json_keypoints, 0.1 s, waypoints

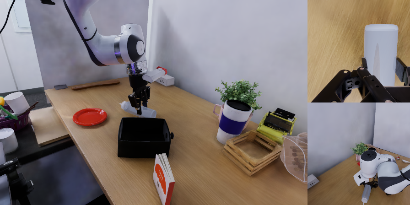R 659 204 35, 8 -20 -98, -94 -34 -1, 47. Camera 246 -275 399, 63 63 -45, 74 -67 9
{"arm": {"points": [648.8, 227.8, 151.8, 690.2, 215.5, 34.9, 626.8, 192.3, 34.4]}}

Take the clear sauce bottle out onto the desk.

{"arm": {"points": [648.0, 227.1, 152.5, 670.8, 207.2, 35.5, 643.5, 197.3, 35.4]}}
